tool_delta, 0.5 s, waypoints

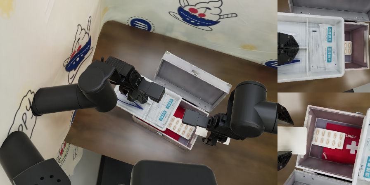R 256 950 70, 0 100 -1, 32 0 95, 56. L 18 931 183, 30 94 -16, -49 0 -87, 2. Camera 1103, 0 98 22, 100 0 0

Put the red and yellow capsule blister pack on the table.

R406484514500500501490 L581499525500500501498
